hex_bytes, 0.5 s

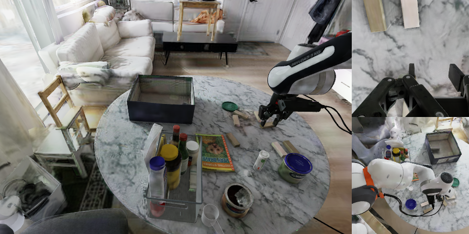R 435 521 622, -1 100 2, -100 -1 -5, 53. Camera 597, 3 63 78, 100 -5 0

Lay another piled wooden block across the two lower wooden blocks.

59EA957FF80A7F18EC684
